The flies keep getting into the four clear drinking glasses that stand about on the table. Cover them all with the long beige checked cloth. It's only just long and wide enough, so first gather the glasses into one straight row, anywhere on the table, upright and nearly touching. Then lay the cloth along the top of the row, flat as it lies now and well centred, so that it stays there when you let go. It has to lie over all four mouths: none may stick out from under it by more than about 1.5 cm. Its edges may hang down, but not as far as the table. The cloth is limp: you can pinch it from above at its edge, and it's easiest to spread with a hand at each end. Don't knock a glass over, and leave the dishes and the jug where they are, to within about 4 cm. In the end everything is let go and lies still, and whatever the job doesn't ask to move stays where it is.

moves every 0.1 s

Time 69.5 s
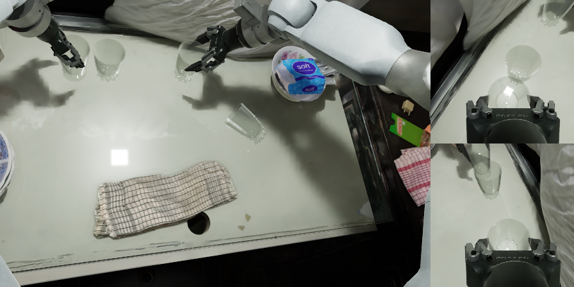C562 R546689380448585508516500599075e627581309 L480693371534591524560499420073e451569281

R460499492500504501490 L498504515
R462500494500505500490 L499505509
R464500493500504500490 L501505506
R466501493e487510503 L502503504
R471503494e488512502 L503500504e498504500
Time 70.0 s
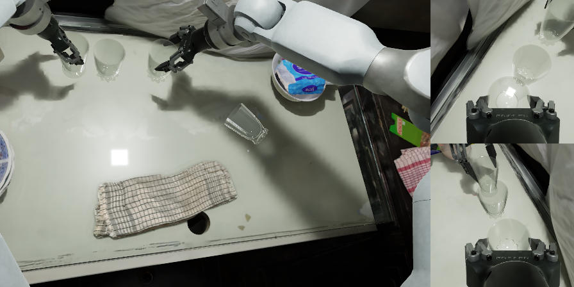C562 R526690377449585512522500597075e619583311 L479696375534591525560500420073e453573284

R479502497 L502500502
R484503500
R486503501
R486504500
R488502500
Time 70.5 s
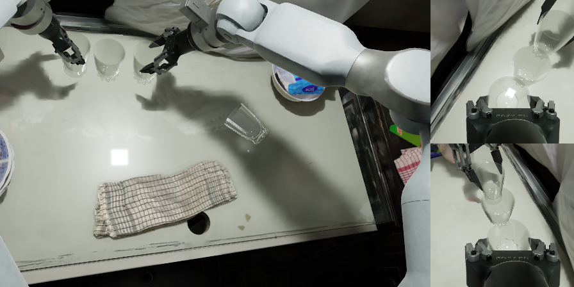C562 R519693376449585511522500598075e614586311 L480696375534591525560500420073e452574283

R492501501
R495502501 L500500501500500500523
R496504501 L500500501500500500523
R497504501 L500500500500500500520
R497504501 L501500499500500500507
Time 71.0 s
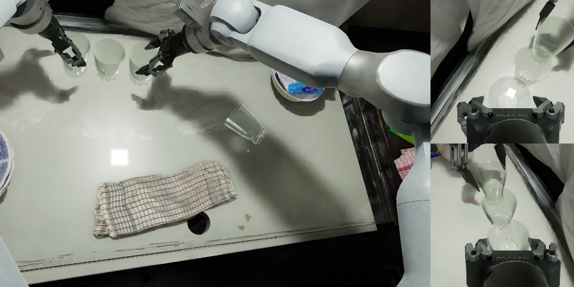C562 R517695375449585511522500597075e612588312 L479696376534591525560500420094e452574284

R498502502
R498501502
R499501502
R499501502500501501520
R500500502500501500520
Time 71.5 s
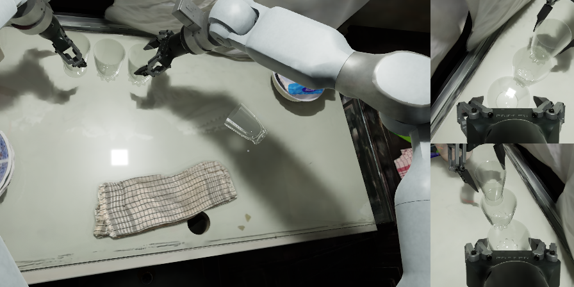C562 R516696376448585512523501597082e611589312 L480696376534591525560500420094e452574283

R500499501500500500518
R500499501500500500507
hold
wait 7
R500486500499501498500 L499486500499497501500
R501471500498502495500 L499472500499494501500
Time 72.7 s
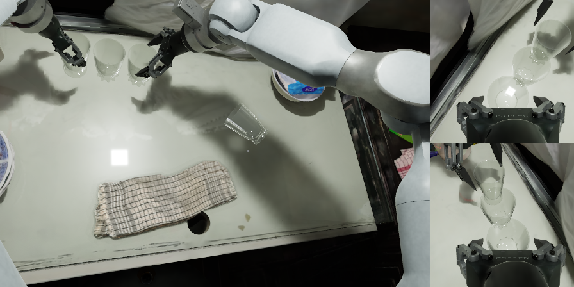C562 R517693376451586511524501597094e611587311 L479692376532591525562500422094e451571282

R510459497496503492500 L504463490498490501500
R522458492494504489500 L508465475497486501500
R530475492495504491500 L513483465497489500491
R534491492497503493500 L516501461497493500491
R540503488496503493500e512479495 L515510459496493500494
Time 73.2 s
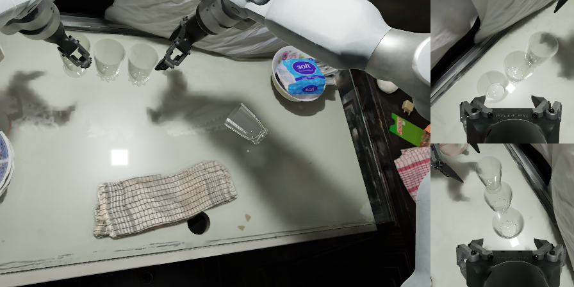C562 R528680372464593506530505595094e613574310 L481682365525592529576499436088e445559272

R524501492498502496500e503480495 L511505474498496500500e501486493
R525501494499501495500 L509505475498497500494e504484495
R532502490497502494500 L507506470498495501494
R538501489496503493500 L510508462498493501495
R525501494498502496500e500483495 L508506474498496500500
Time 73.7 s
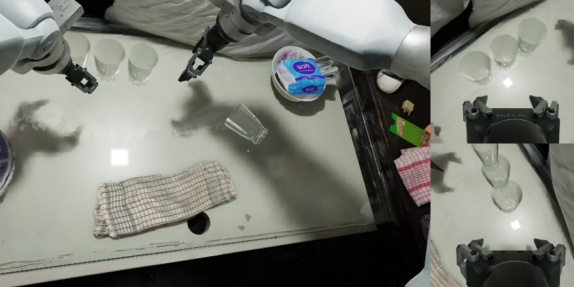C562 R543680367473596502535508593094e617565307 L485685350521594529584498445081e442553266

R523502493498502496500e497483494 L510505474498496500493e507486497
R532505490497502493500 L507505470498493501494e507483495
R537506488496503493500 L510507462497494501500
R525504493498502496500 L508506475498496500500
R525505492498502496500e495487495 L508505475499496500494
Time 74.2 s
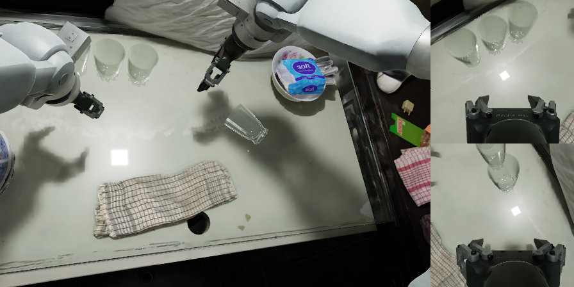C562 R556682362481598498539509592094e618560305 L488687337517595528589498455074e442548263

R530507490497502495500e492486495 L508505471499494500494e503490495
R539509489496502492500 L511507462497493500495e503490495
R524506493497502495500 L506505476498496501500
R522508493498502496500 L508505476499496500493
R529511491497502495500e495494498 L507505471499493501494
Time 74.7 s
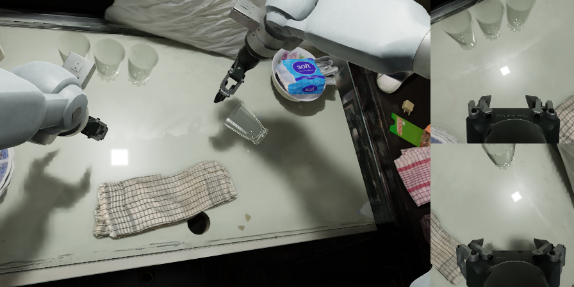C562 R569685358490599493543510590094e616556304 L491689323512595528594498465066e442546260

R538513489496503493500e493494498 L511507462497493501500
R525508493498502495500 L508504476498496500500
R522508492498502496500 L507504476499496500493
R529511490497502494500e495499500 L506505471499493500494
R537514489496503493500e494500500 L510507462497493500495
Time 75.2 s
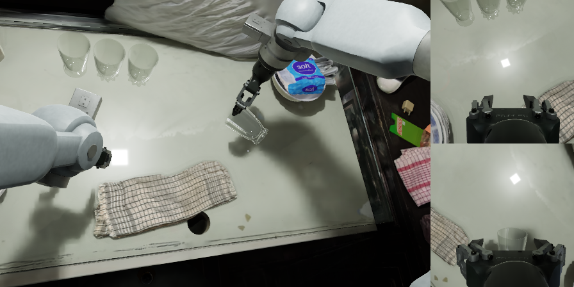C562 R582690353498599489547511588094e614554303 L494691310509596527597498475059e441545259

R523509493498502496500 L507505476498496500500
R518507494498502497500 L508504476499496500494e494507499
R519508493498502496500 L508505470499492501494e493510500
R524510492497502495500e494502501 L513507461497492500500
R516507495498501497500e491500500 L509504476498497500500
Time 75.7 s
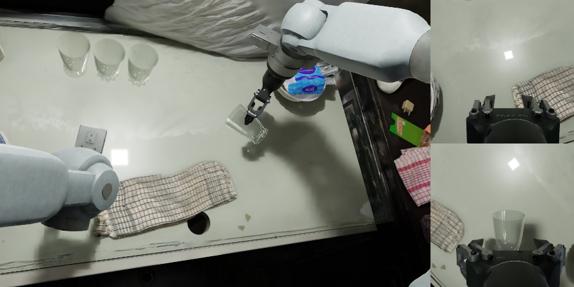C562 R593694349506599484551511585094e612555304 L497694294504597524599499487052e439549259

R507503498 L508504478499496500494
L507504476499494500494
L509505470498495500495e493514503
L508504477499496500500e492516502
L507503485
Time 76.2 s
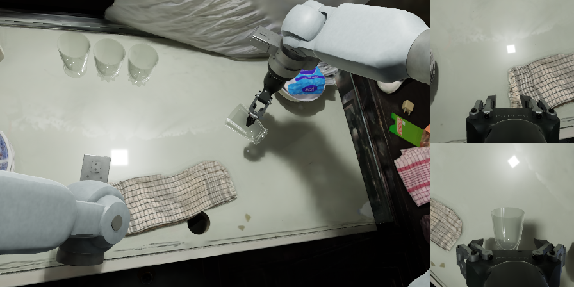C562 R594694349506598484551511585094e611555304 L499696283501597523600500496046e437554261

Re493498499 L505501489499498500500
Re492497499 L503501490499497500500
L504502489499498500500e494511500
L503502492e493512499
L504501493500498499500
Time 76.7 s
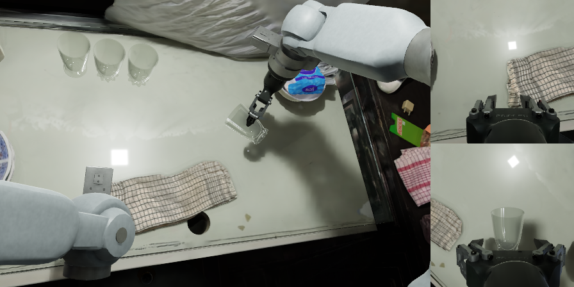C562 R594694349506599484551511585094e609554304 L500696279500598522600500500046e435557261

L503501494
L502501494500498500500
L502501494
L503501495e495509500
L502501497e495509498
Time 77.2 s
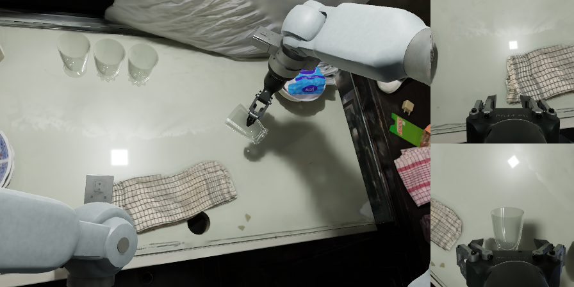C562 R594694349506599484551511585094e609555304 L501697276499598522600500502046e434560262

hold
hold
hold
R501512498
R503523496
R503519495
